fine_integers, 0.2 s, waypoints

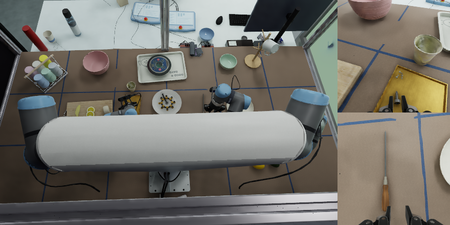R 352 -302 142, 0 0 -100, -9 -100 0, 30. L 472 287 45, 60 23 -76, 35 -94 -1, 18. Camera -165 23 1438, 37 -2 -93, -4 -100 1
35208,-30194,14157,-31378,1466,-29,2971,47175,28654,4504,-27925,-4958,-10221,1785

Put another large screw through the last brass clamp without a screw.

35211,-30195,14150,-31382,1467,-28,2965,47365,28706,3860,-27922,-5220,-10145,1804
